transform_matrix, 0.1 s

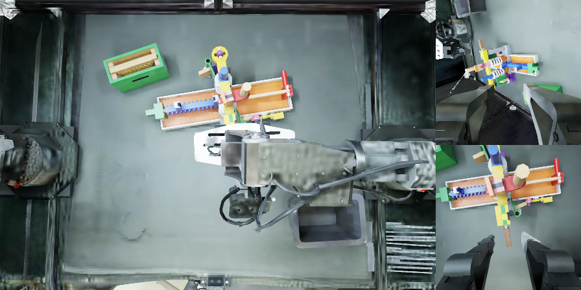R 52 -43 224, 22 2 -98, 3 -100 -1, 36. L 18 311 334, 1 -71 -70, 3 70 -71, 35. Camera -5 -7 717, 7 1 -100, 1 -100 0
right matrix: 0.975 0.031 0.218 0.052 0.028 -0.999 0.021 -0.043 0.219 -0.014 -0.976 0.224; gripper: 0.036
left matrix: -0.999 0.034 0.006 0.018 0.019 0.699 -0.714 0.311 -0.029 -0.714 -0.700 0.334; gripper: 0.035

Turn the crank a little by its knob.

right matrix: 0.982 -0.127 0.142 0.072 -0.129 -0.992 0.001 -0.043 0.141 -0.019 -0.990 0.245; gripper: 0.037
left matrix: -1.000 0.031 0.000 0.015 0.023 0.727 -0.686 0.303 -0.021 -0.686 -0.728 0.327
